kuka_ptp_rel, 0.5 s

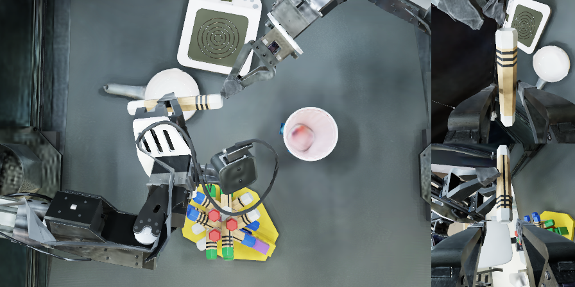R joints -40 10 3 76 73 -20, 122 8 305, -58 76 -31, 35 -11 -93, 33. L joints -10 5 -1 50 92 -19, 99 88 286, 77 -6 -64, -64 -14 -75, 22. Camera 7 -5 863, 7 6 -100, 0 -100 -6

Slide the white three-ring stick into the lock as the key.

R: PTP_REL {A1 1.65, A2 0.77, A3 -0.41, A4 0.40, A5 -1.68, A6 0.07}
R: GRIP(33.7)
L: GRIP(0.0)
